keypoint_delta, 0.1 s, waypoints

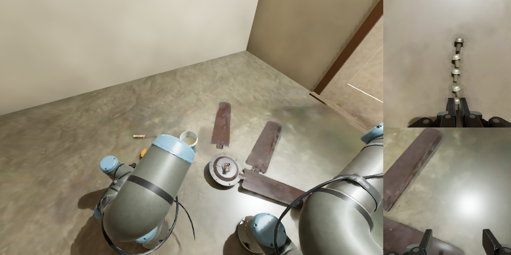R 709 591 292, 2 90 43, 100 0 -4, 64. L -392 929 305, 0 100 1, 46 1 -89, 9. Camera 944, -2 78 63, 100 2 0

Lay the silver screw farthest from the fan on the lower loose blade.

R500500499504500499495500500 L500483500496501507504501493
